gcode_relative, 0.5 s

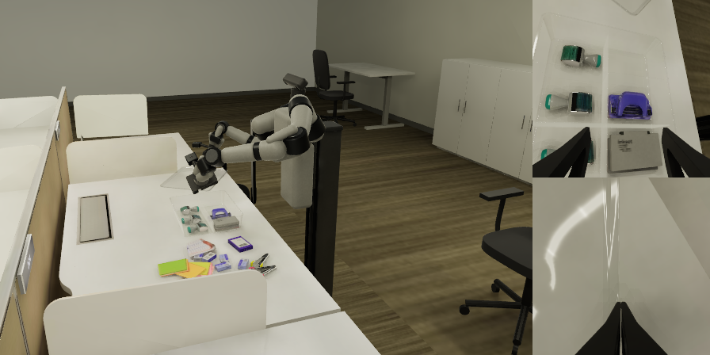R 317 -560 46, 36 -20 -91, -53 -85 -3, 0. L 450 75 187, -23 -75 -62, -94 1 34, 56. Base. Camera 771 1770 845, -30 -89 -34, -95 32 0

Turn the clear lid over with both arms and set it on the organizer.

T1 G91 G1 X55.6 Y13.9 Z55.3 A-0.2 B-0.9 C12.6 S0.0
T2 G91 G1 X18.0 Y-53.8 Z-11.9 A-5.8 B18.8 C8.4 S55.2
